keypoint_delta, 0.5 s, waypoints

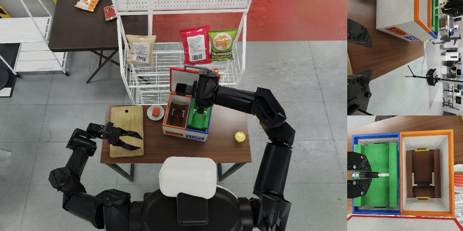R 125 1136 490, 1 100 0, 20 0 98, 13. L -190 1238 347, 89 41 -17, -19 0 -98, 47. Camera 1347, -1 93 38, 100 1 0

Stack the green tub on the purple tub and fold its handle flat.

R499512499502500512497500487 L500500500499500495501500504
